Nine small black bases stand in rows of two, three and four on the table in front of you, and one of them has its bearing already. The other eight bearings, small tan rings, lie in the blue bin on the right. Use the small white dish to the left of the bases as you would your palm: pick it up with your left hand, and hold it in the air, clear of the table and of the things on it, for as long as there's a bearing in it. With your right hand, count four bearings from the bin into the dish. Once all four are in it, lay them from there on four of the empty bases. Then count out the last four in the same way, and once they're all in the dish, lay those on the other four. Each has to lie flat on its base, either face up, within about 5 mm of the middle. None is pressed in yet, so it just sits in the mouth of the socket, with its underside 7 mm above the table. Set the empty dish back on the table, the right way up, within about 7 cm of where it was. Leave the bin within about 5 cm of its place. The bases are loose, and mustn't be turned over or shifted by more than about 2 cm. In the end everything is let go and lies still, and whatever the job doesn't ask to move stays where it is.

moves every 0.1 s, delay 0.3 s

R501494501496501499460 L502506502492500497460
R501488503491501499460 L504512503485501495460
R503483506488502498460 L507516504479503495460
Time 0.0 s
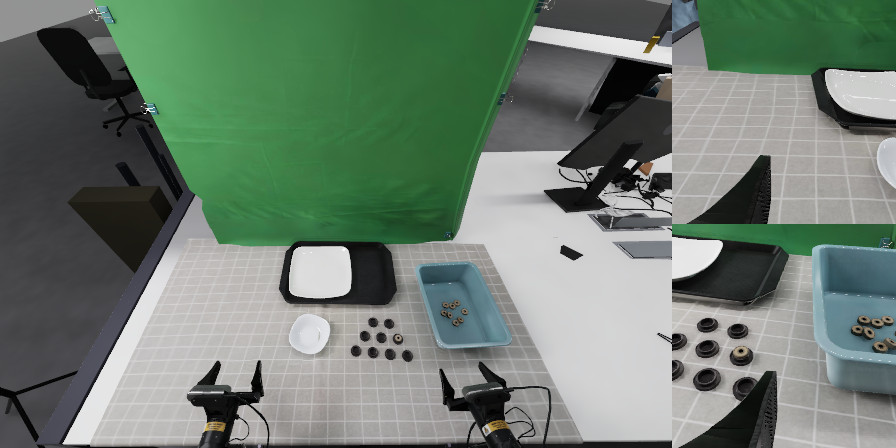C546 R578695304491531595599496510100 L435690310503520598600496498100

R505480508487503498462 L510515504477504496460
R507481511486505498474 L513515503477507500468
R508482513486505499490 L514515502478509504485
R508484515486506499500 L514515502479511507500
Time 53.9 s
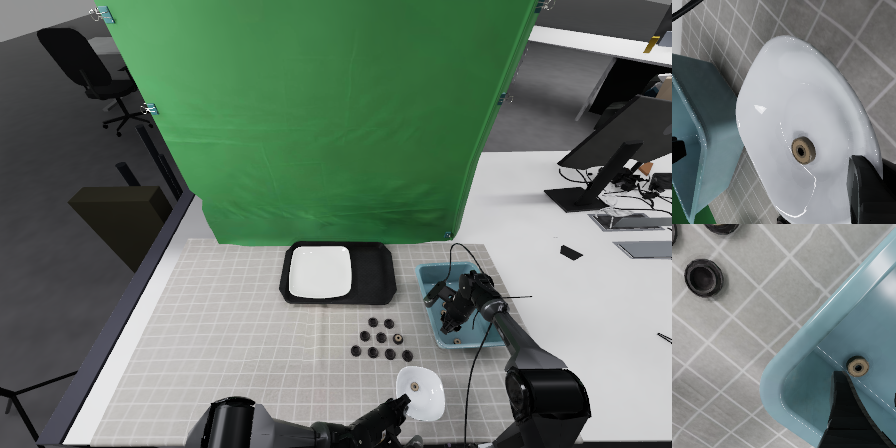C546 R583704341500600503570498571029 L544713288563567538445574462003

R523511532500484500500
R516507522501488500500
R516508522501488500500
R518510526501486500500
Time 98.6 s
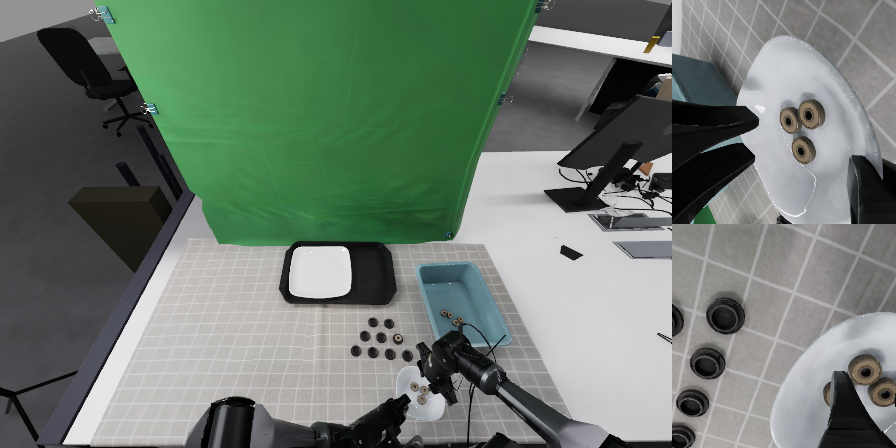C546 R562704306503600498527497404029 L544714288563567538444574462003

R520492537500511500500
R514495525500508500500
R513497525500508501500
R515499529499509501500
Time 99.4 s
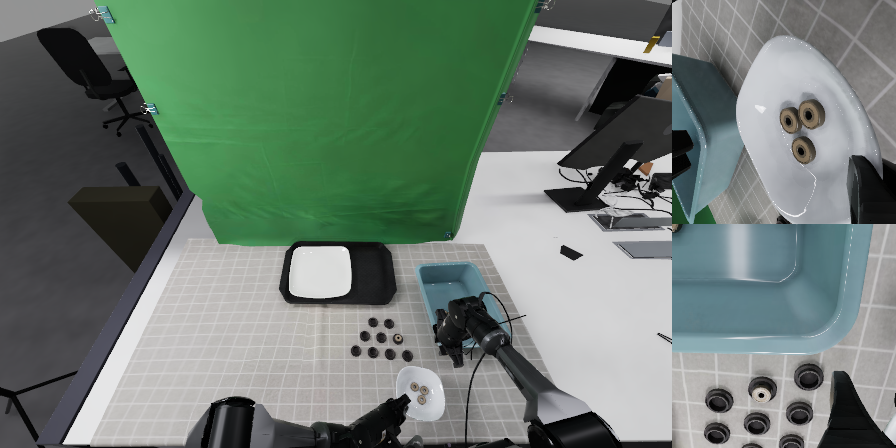C546 R574701326503600499502499400029 L544714288563567538444574462003

R518503537500512501500
R512501526500509501500
R511504526500509501500
R513506529500511501500
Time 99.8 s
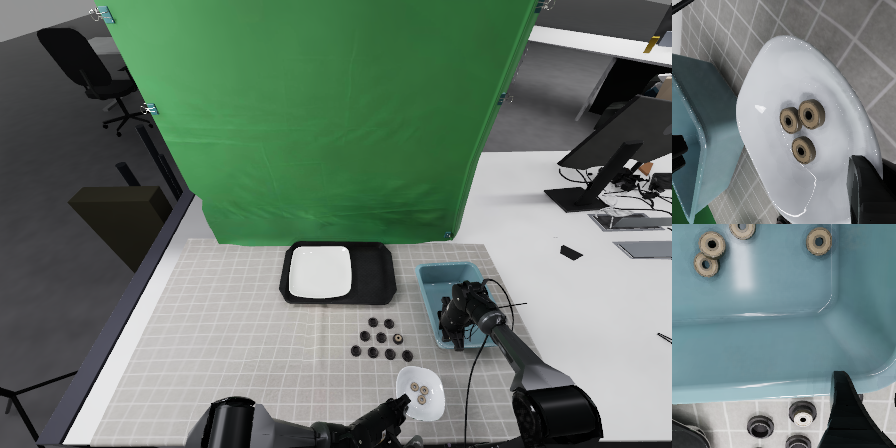C546 R580702336503600498493499400029 L544714288563567538444574462003

R517509535500513501500
R512506525500510501500
R511509524500510501500
R511513527500511502500
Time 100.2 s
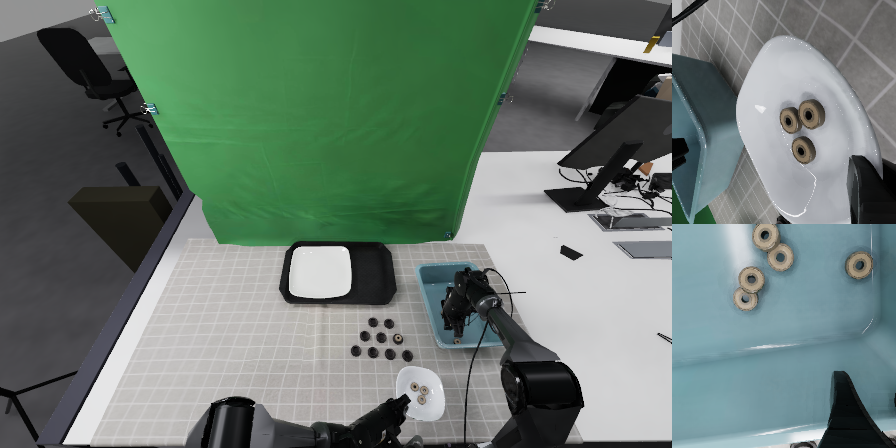C546 R585706345503600497482497402029 L544714288563567538444574462003

R513516530500512502500
R510512524500510501500
R507511520501510501500
R505510518502510501500
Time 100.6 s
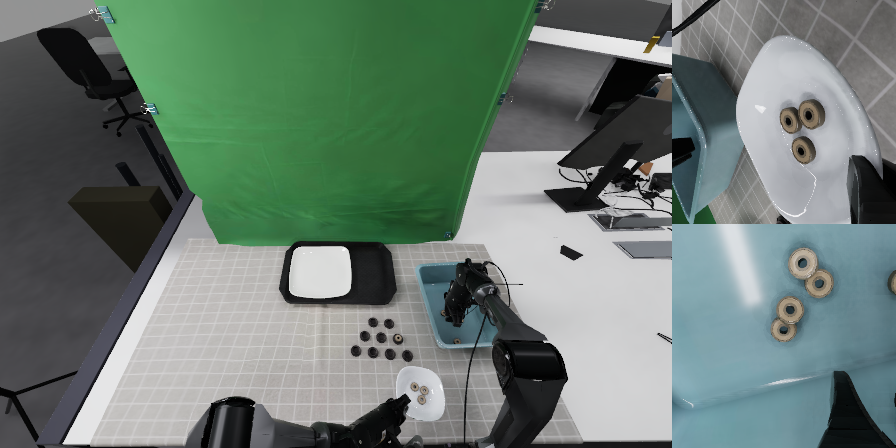C546 R590711352503600494472495404029 L544714288563567538444574462003

R504510517502510501500
R503509515502509501500
R502506513502507501500
R501503511502506501500
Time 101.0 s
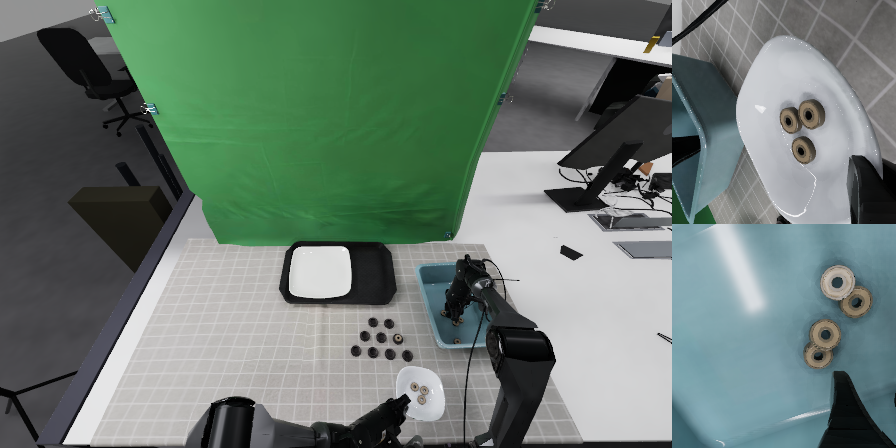C546 R593716357502600493463494407029 L544714288563567538444574462003

R499499508502504501500
R498497507503503501500
R497495506503502501500
R497495505502502501500
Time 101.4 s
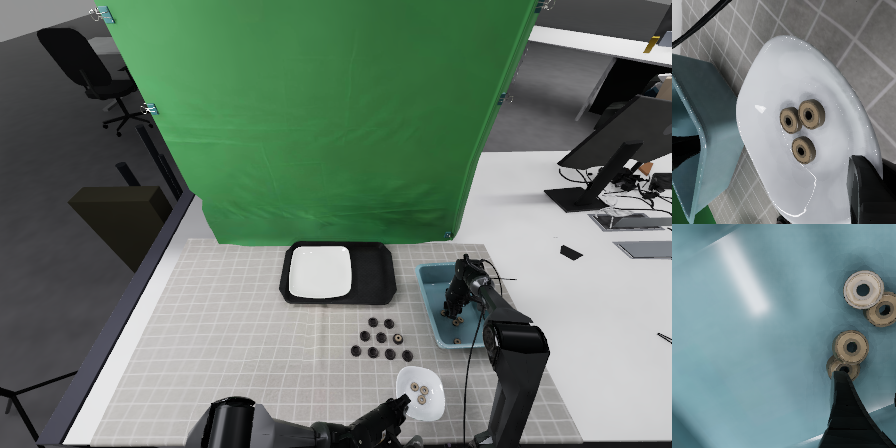C546 R594720359502600493458494409029 L544714288563567538444574462003

R497495504
R497495504
R498499502
R500503500
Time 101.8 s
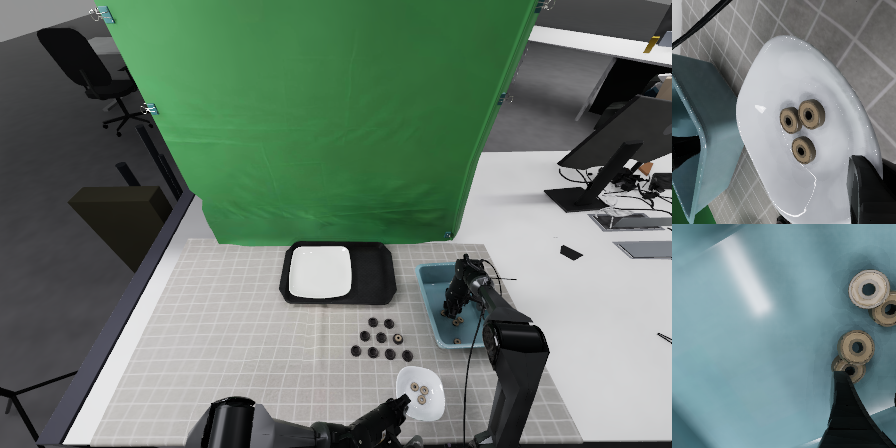C546 R594719360502600494457495410029 L544714288563567538444574462003

R501506499
R502509499
R502510498
R502509497
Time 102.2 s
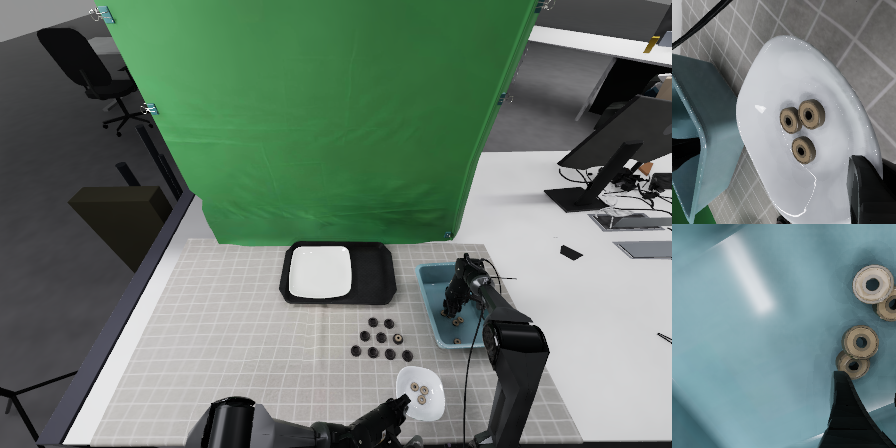C546 R594719361502600495456496410029 L544714288563567538444574462003

R501506497
R500504496
R500504496
R500504497
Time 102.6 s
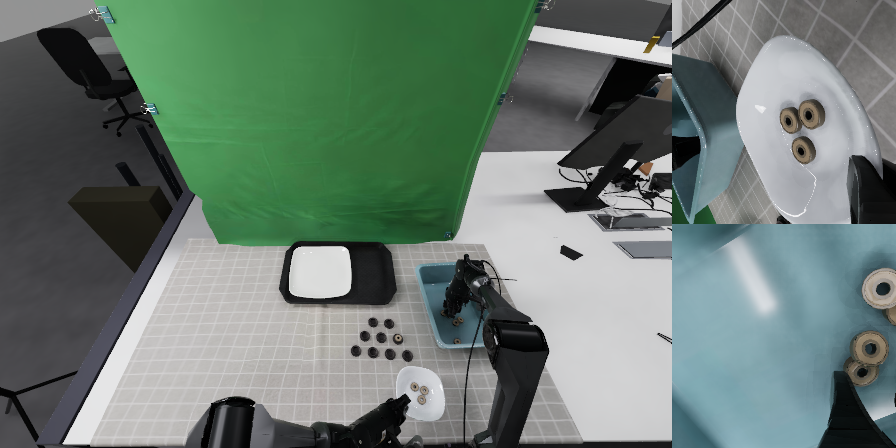C546 R595721361502600496456497410029 L544714288563567538444574462003

R500503497
R500502497
R500502498
hold
hold
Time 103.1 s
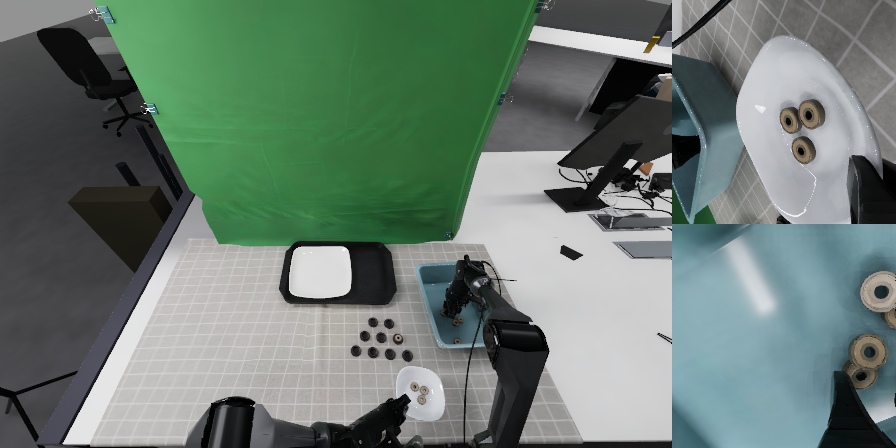C546 R595721360501600495456496410029 L544714288563567538444574462003

hold
R502504498
R504508496
R505509496
R503509498
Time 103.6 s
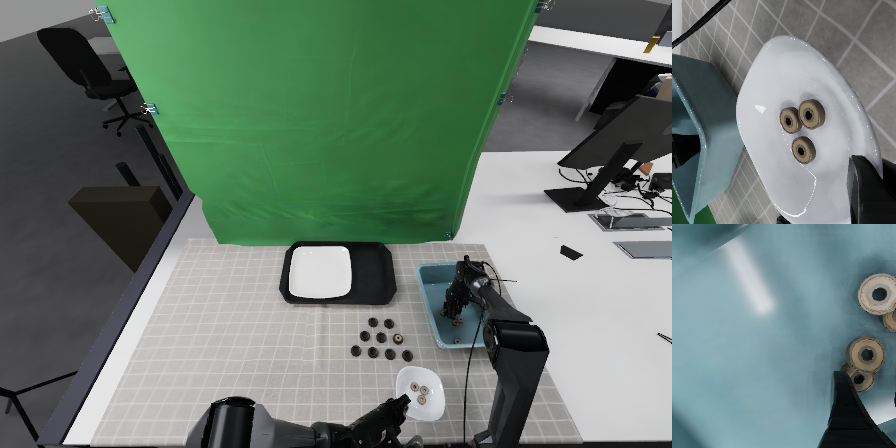C546 R595722360501600494456496410029 L544714288563567538444574462003

R501508500
R500509500
R500507500
R500507500
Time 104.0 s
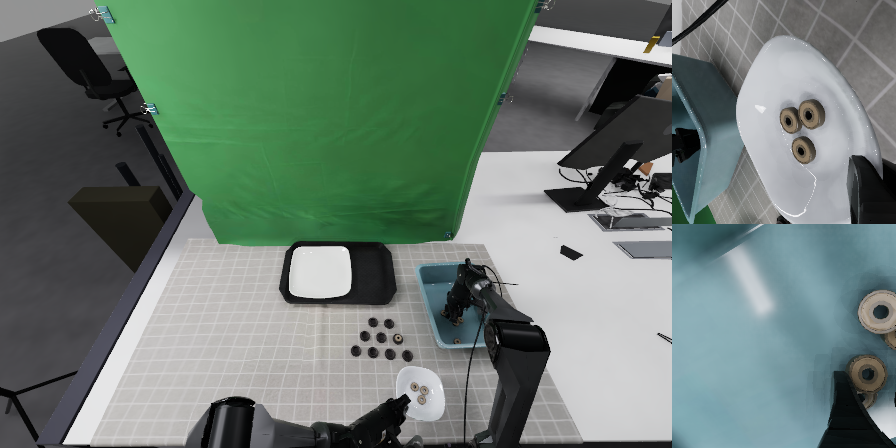C546 R596725359501600495456496410029 L544714288563567538444574462003

R500507500
R500505501
R500503500
hold
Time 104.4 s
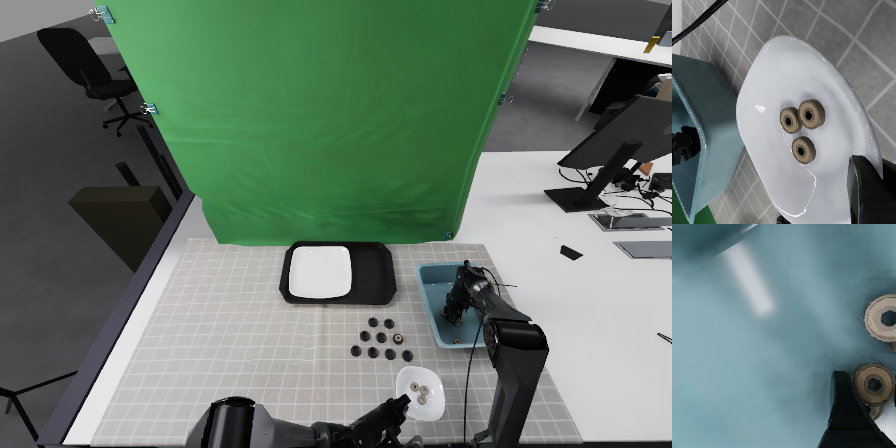C546 R596727359501600495456496410029 L544714288563567538444574462003

hold
R500500500501500500480
R500500500501500500480
R500500500500500500489
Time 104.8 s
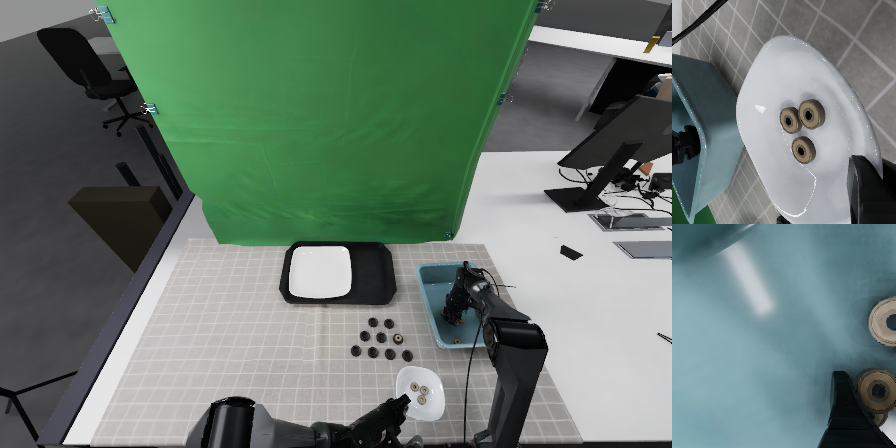C546 R596728359501600495456496410029 L544714288563567538444574462003

R500500499500500500489
R500500499500500500489
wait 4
R500493500
R500486500
R497474497500494501490
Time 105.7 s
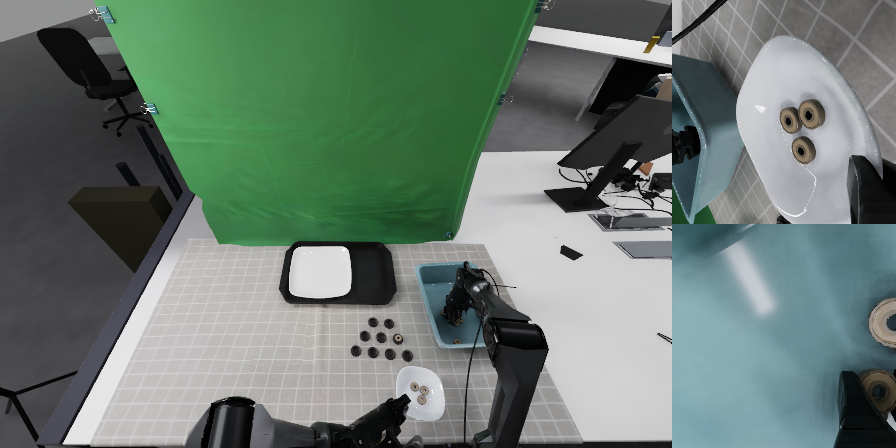C546 R596728359501600495456496410021 L544714288563567538444574462003

R494462494501488501490
R487454486502484501490
R481452480502483501490
R473455468501482501490
R466459460501482501490
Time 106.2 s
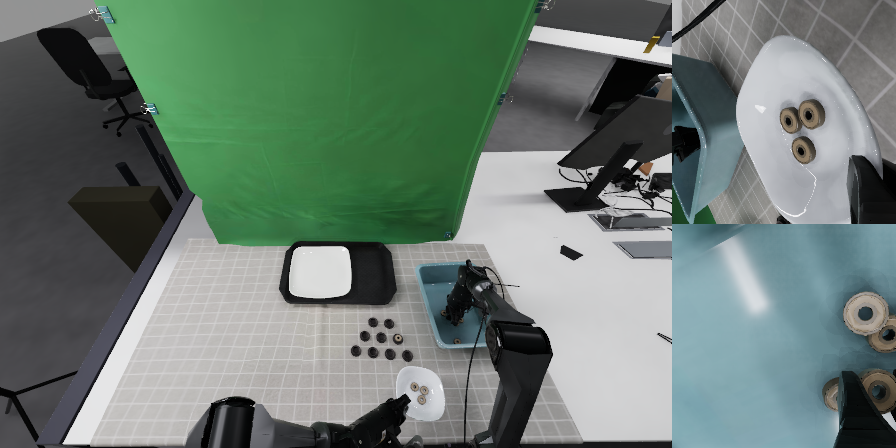C546 R595720356501600495464495407021 L544714288563567538444574462003

R467466460502484501490
R469472463503486501490
R472477467503487501490
R472482467503487501490
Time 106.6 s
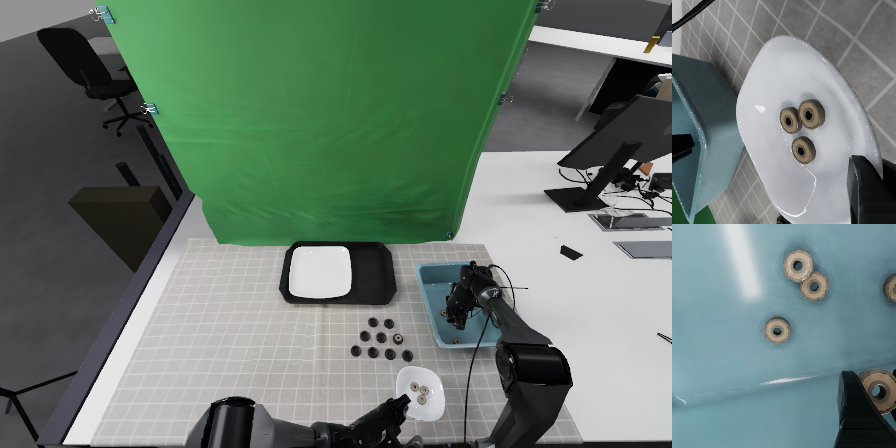C546 R587706345500600497482497402021 L544714288563567538444574462003

R472485466503488501490
R472487466502488501490
R472491466501488501490
R472494466501488501490
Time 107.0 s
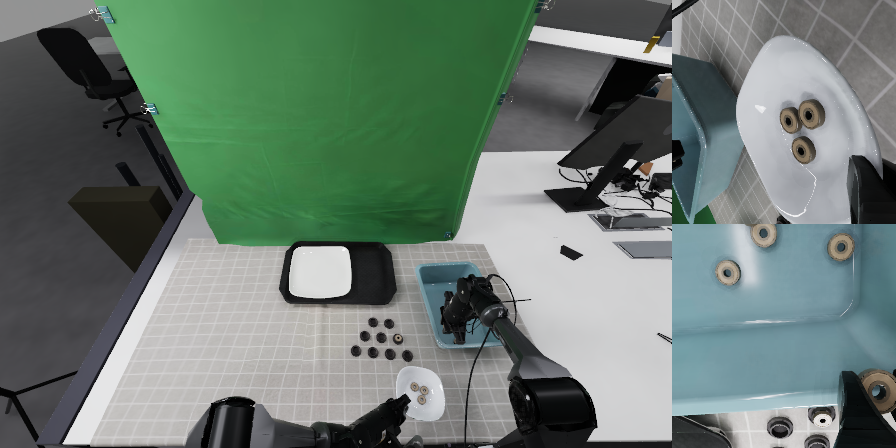C546 R578701334499600500496500400021 L544714288563567538444574462003

R472497465500488500490
R472500465499489500490
R472503465498489500490
R473504466497490500490
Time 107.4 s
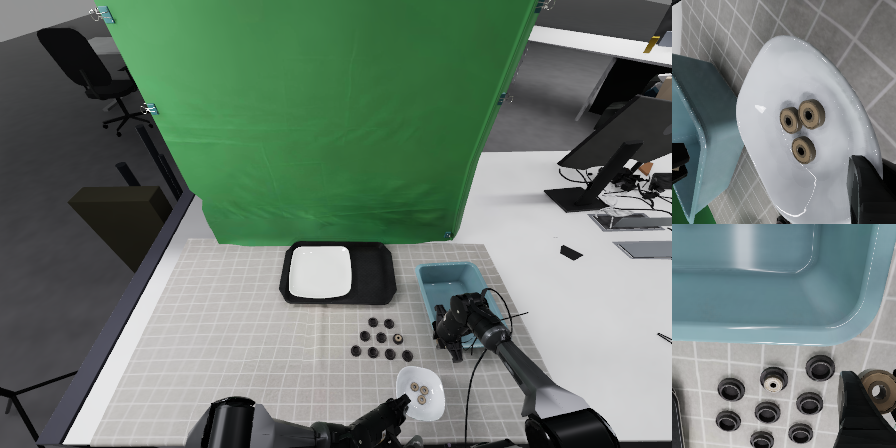C546 R569699323498600501510501401021 L544714288563567538444574462003

R474506466497490500490
R474508467498490500490
R475509469499490500490
R482505480500493500490
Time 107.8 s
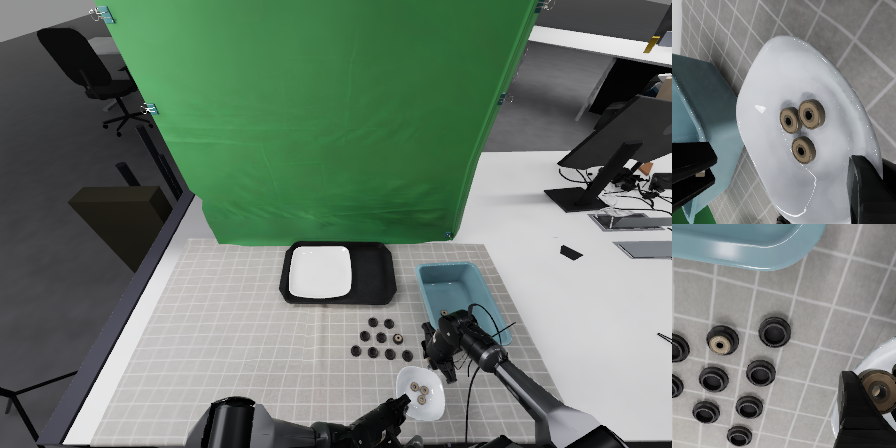C546 R561702311499600497523498403021 L544714288563567538444574462003

R484504485501494501490
R485503486501494501490
R486504486501493501490
R487503488502494501490
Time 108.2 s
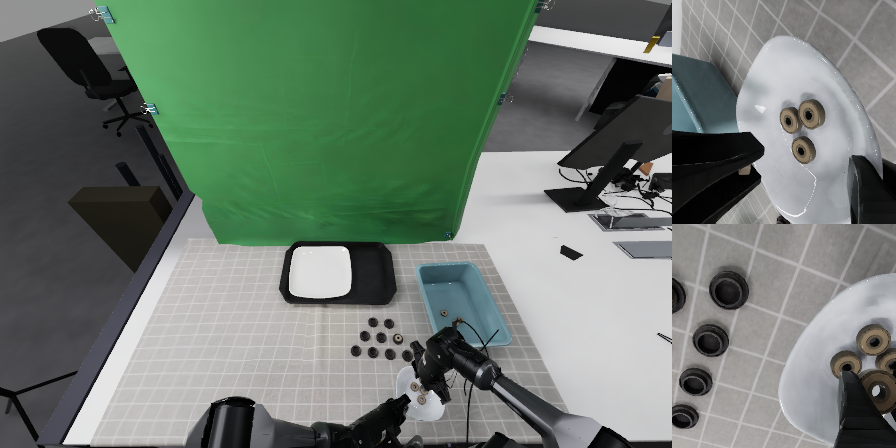C546 R555705302500600494533495406021 L544714288563567538444574462003

R489502491502495502490
R492500495502497502490
R494498498
R495497500
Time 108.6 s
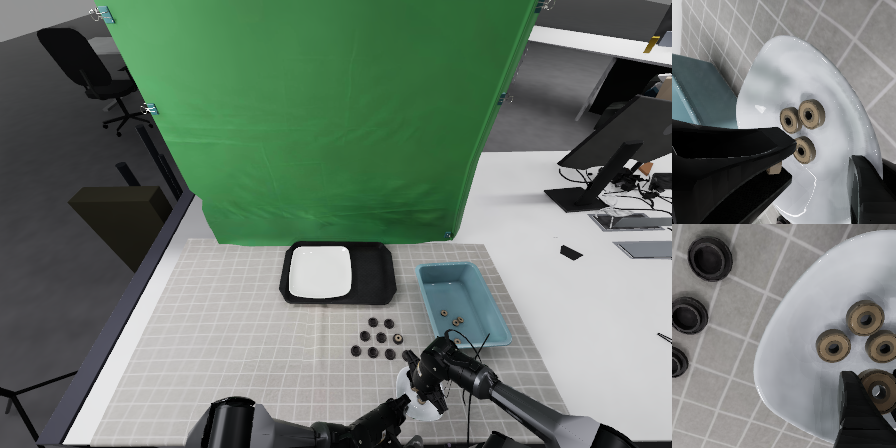C546 R551707297500600495540495408021 L544714288563567538444574462003

R496500500
R495503499
R495505499
R494506499
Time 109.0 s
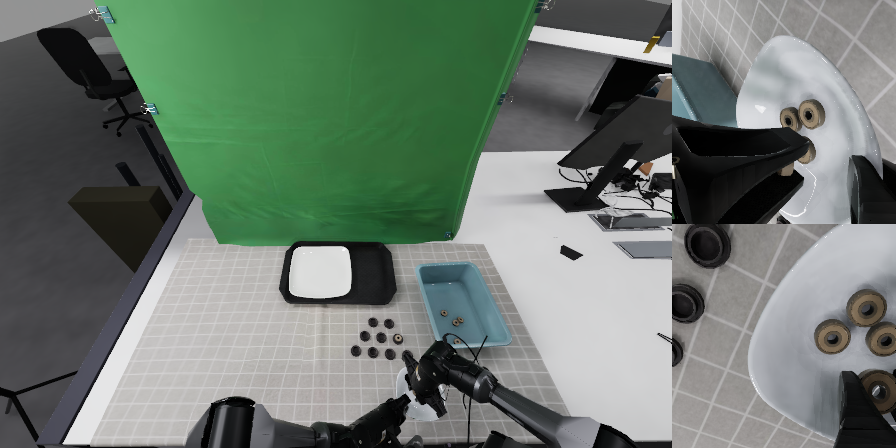C546 R551707297500600495541496409021 L544714288563567538444574462003

R495505499
R496503499
R497501500
R497501500
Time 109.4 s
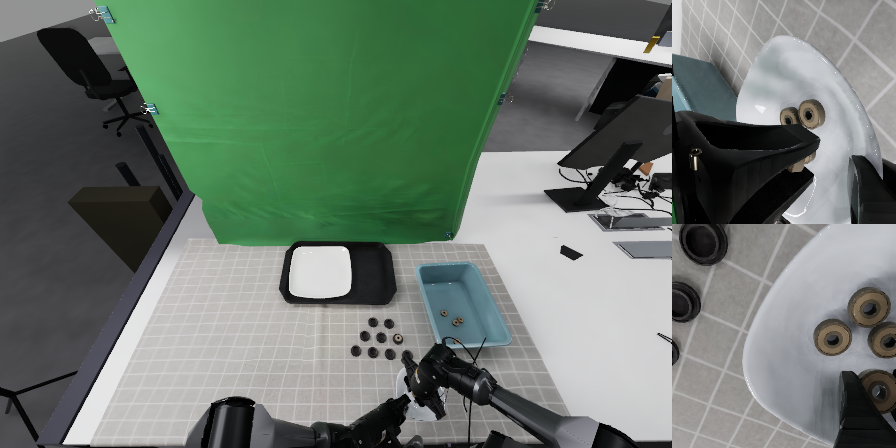C546 R550709296499600496541497409021 L544714288563567538444574462003

R497500500
R497500500
R497500501
R498499501
R498499501
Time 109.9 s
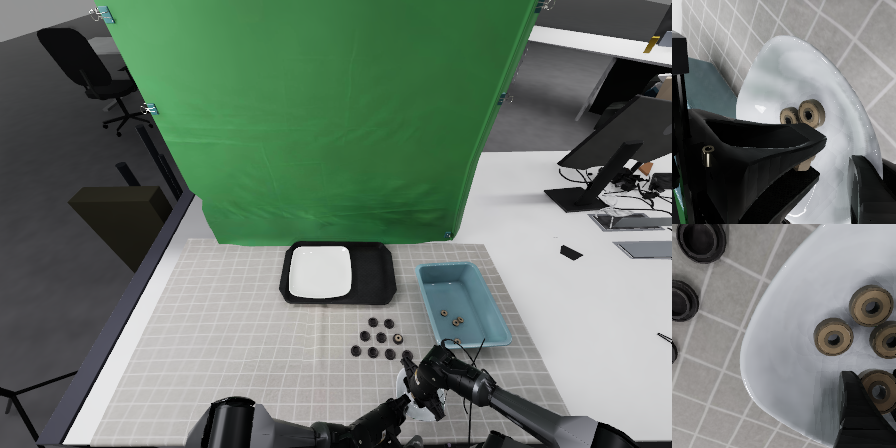C546 R550710296499600496541497409021 L544714288563567538444574462003

R498498501
R498499502
R499499502
R499499501
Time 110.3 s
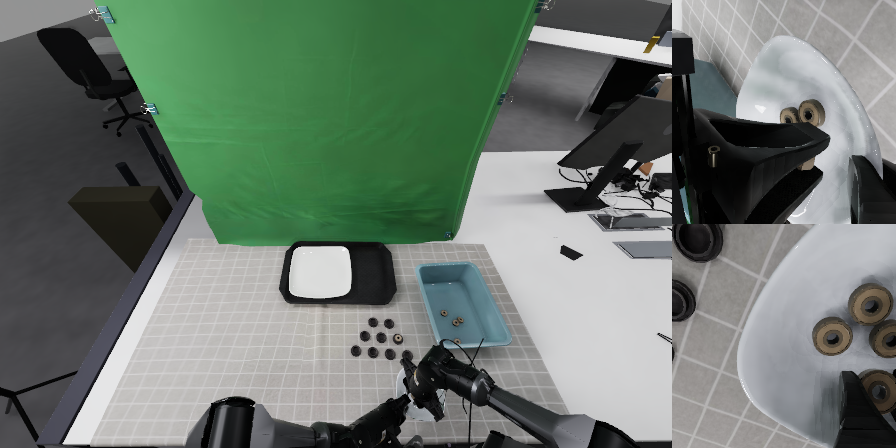C546 R549710296499600496541496409021 L544714288563567538444574462003

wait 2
R497502500
R495505499
R496510499
R498513499
R501512498
R503511496
R504508496498500498514
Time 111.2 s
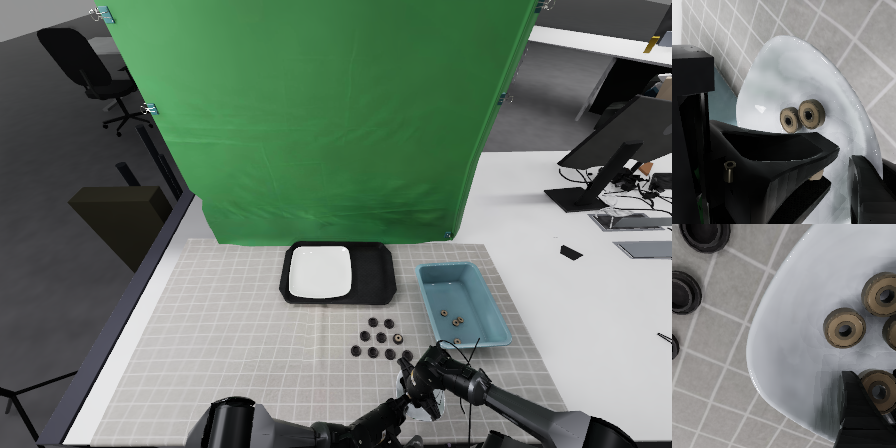C546 R547711297498600497541498409021 L544714288563567538444574462003

R504506496498500498508
R504504495
R504504496
R503503496
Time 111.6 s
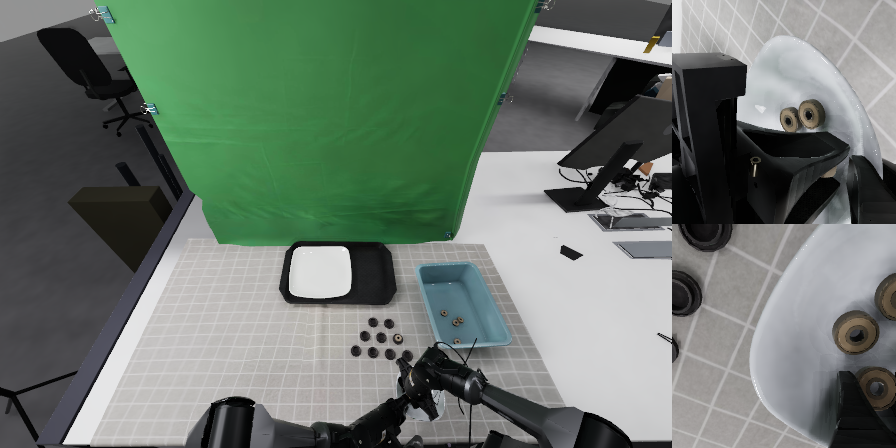C546 R547713297498600497541498409030 L544714288563567538444574462003

R503503497
R502502497
R502502498
hold
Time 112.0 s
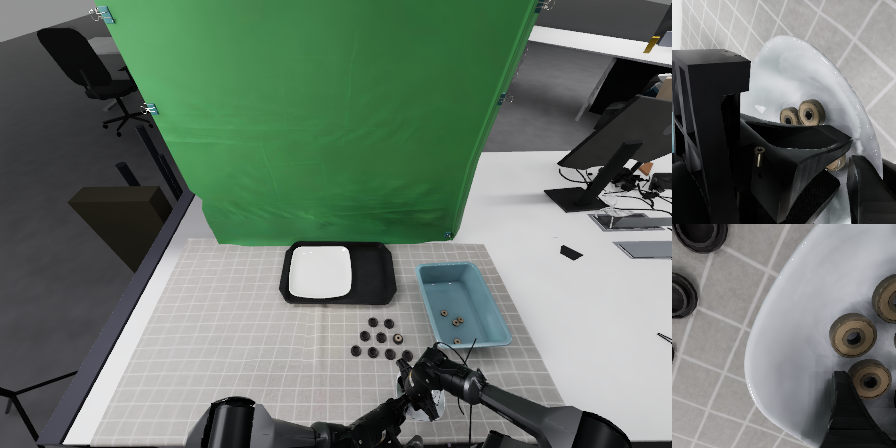C546 R547714296499600496541497409029 L544714288563567538444574462003

R500493500
R500486500
R508480504503500494500
R515476509507499488500
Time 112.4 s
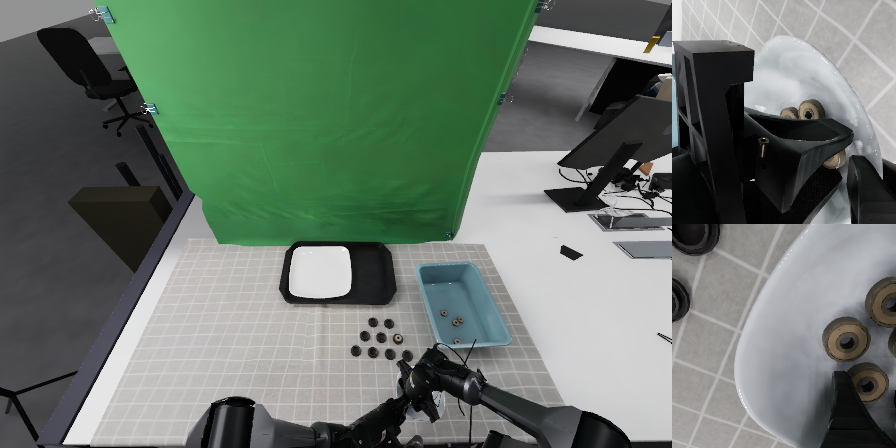C546 R548714296499600496541496409029 L544714288563567538444574462003

R519478511508499486500
R520482512508499487500
R517485511507499489500
R513487509506499491500
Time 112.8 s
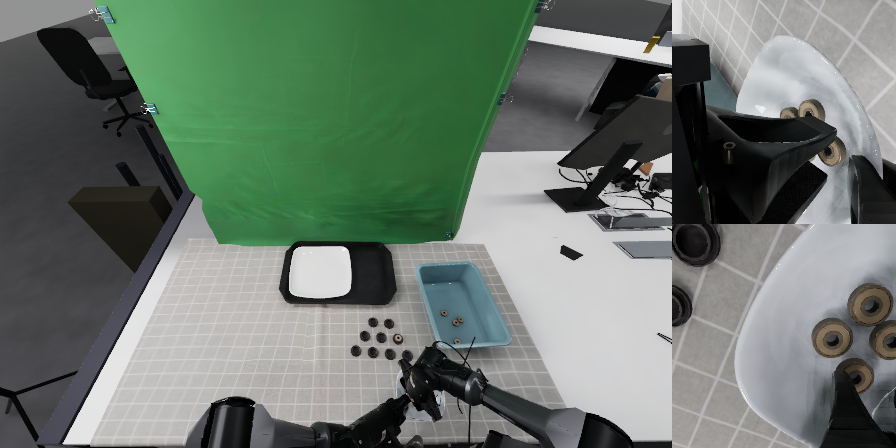C546 R551710296509600498541495409029 L544714288563567538444574462003

R508489507505499495500
R504492505504499498500
R502493504
R502496505
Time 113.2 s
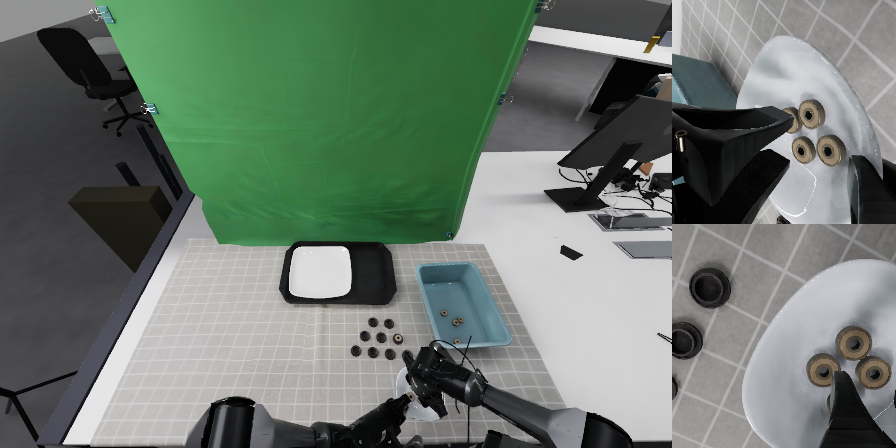C546 R555707298520598503541495409029 L544714288563567538444574462003

R503499505
R503502505502500500500
R504505505
R505505505
R504503504
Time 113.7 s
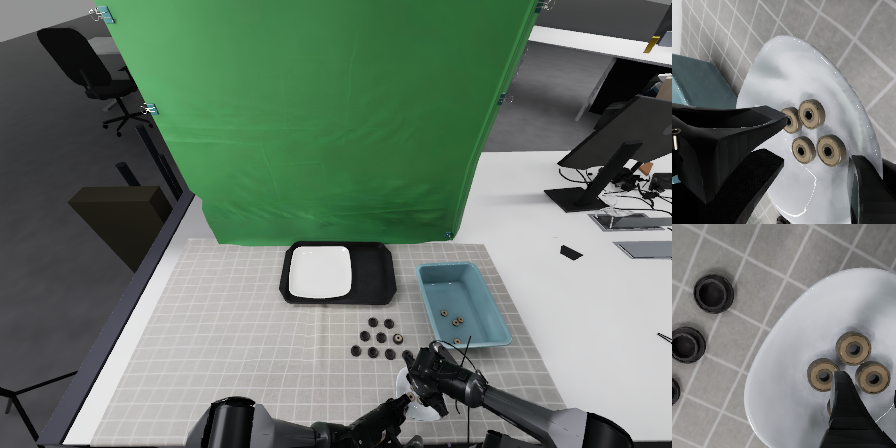C546 R555707298520598504542496409029 L544714288563567538444574462003

R503501504
R503500504
R503499503
R503499503
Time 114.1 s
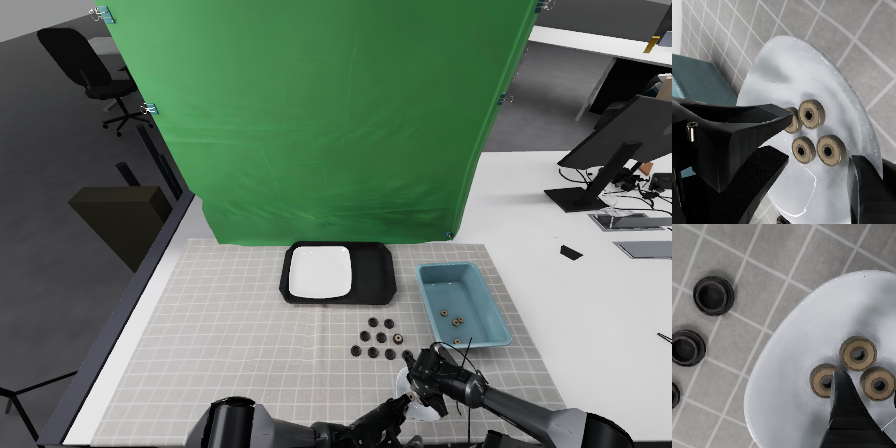C546 R555709299519598505541497409029 L544714288563567538444574462003

R503500503
R502500502
hold
hold
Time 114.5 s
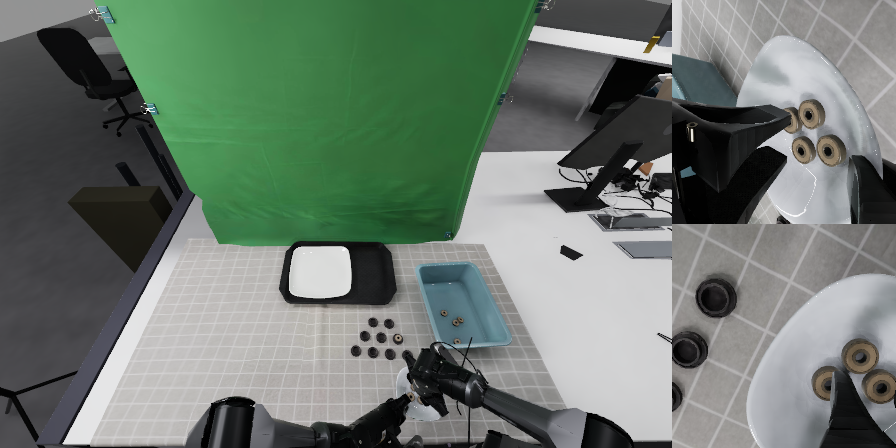C546 R556708299519598506541497409029 L544714288563567538444574462003

hold
R504504501500501501500
R508508502
R509510502500501502500
R505506502
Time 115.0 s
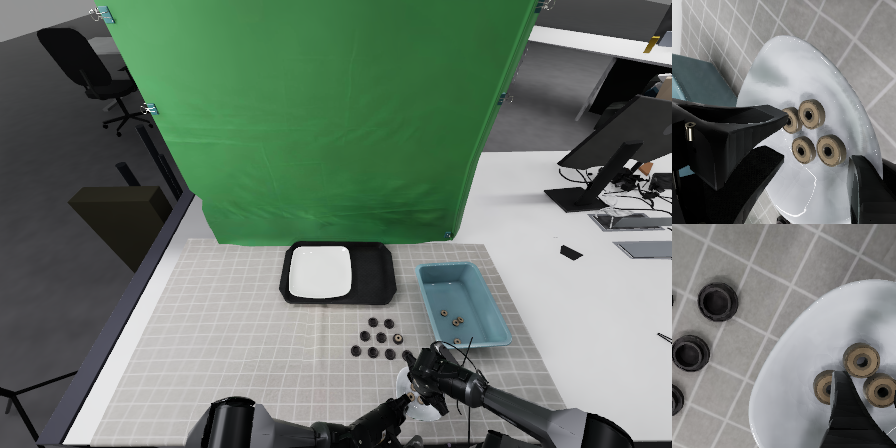C546 R556709300520598506541497409029 L544714288563567538444574462003

R501505502
R499506501
R499507500
R499506500
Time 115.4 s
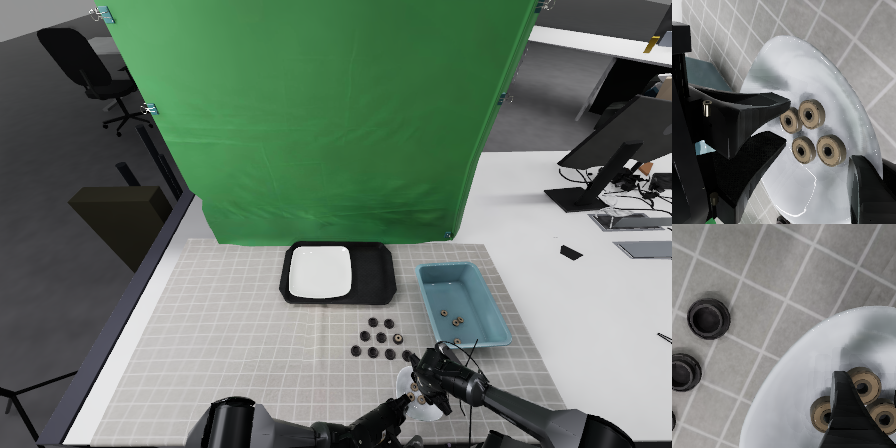C546 R559712300519598505540497409029 L544714288563567538444574462003

R499506500
R499506500
R500505500
R500503500
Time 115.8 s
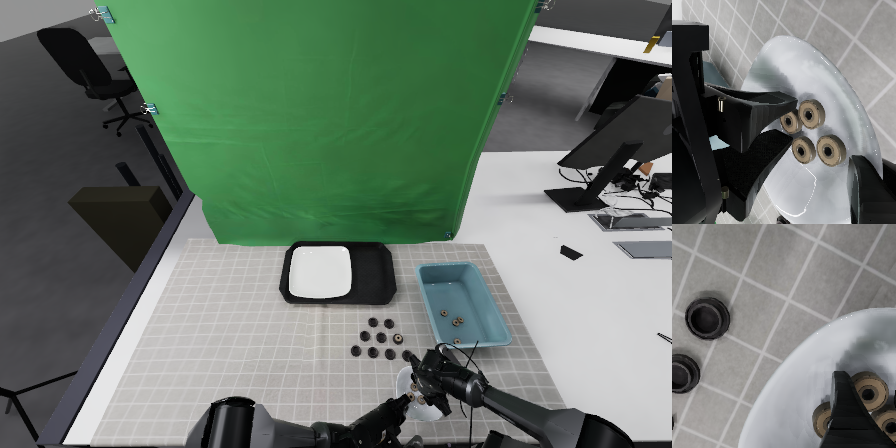C546 R559714300518598505541498409029 L544714288563567538444574462003

R500502500
hold
R501501499499501499481
R501501500499501499481
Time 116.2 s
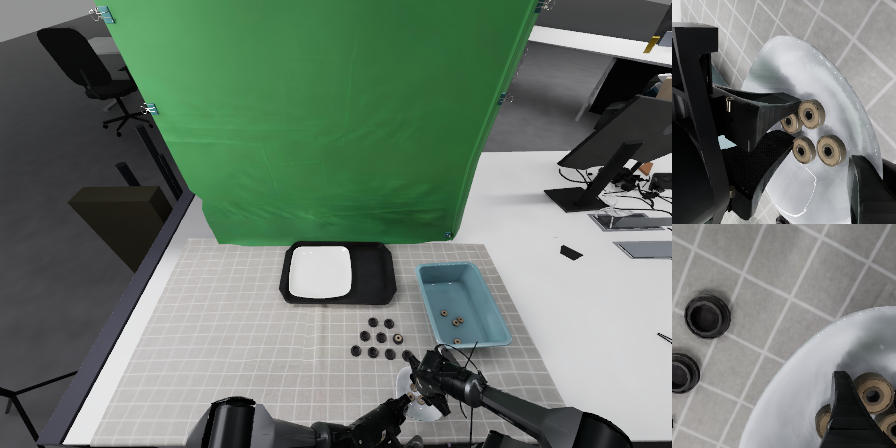C546 R559715300518598506541498409029 L544714288563568538444574462003

R501500500500501500489
R500500500500500500490
R500500500500500500490
hold
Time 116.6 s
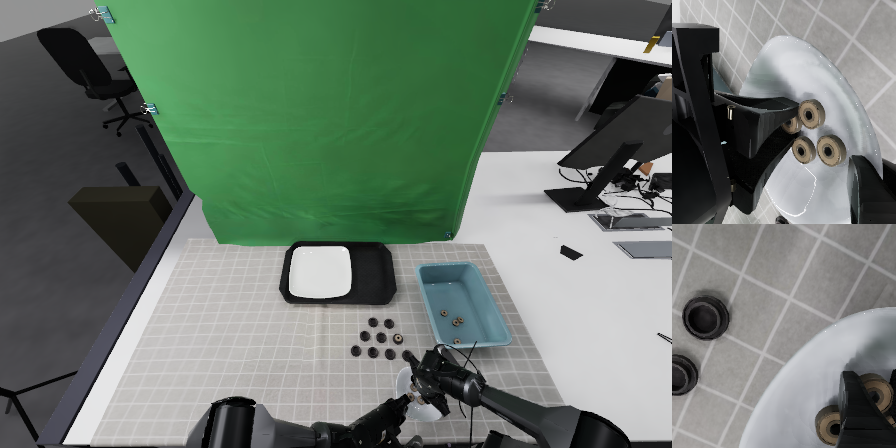C546 R559715300518598505541497409020 L544714288563568538444574462003

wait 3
R500493500
R500486500
R496475502
R490465507500500502490
R479464514500500504490
R470467518500499505490
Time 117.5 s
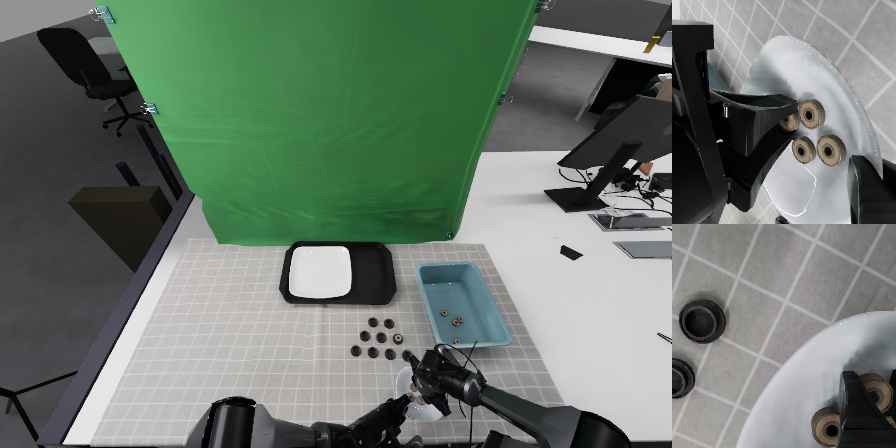C546 R559713300520598504540496408020 L544714288563568538444574462003

R473476515500499505490
R470485517500499504490
R466491519499499504490
R463493521500499504490
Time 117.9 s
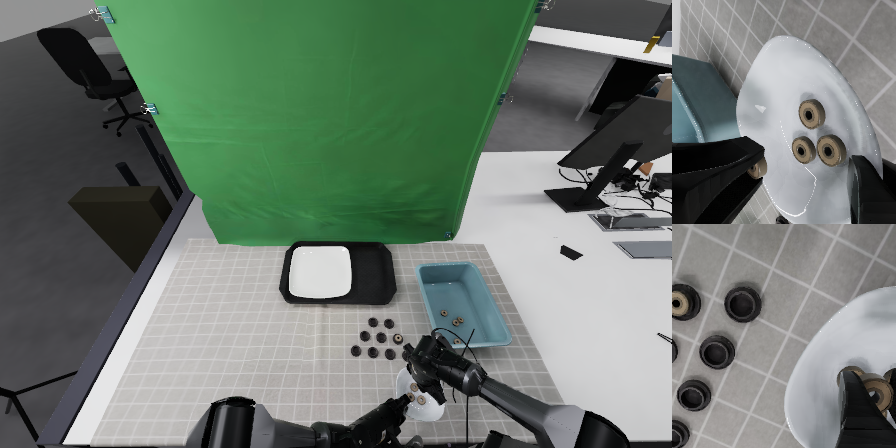C546 R553703306517598505540498408020 L544714288563568538444574462003

R461501520499499503490
R462508520498499502490
R463512519497500502490
R462514520498500503490
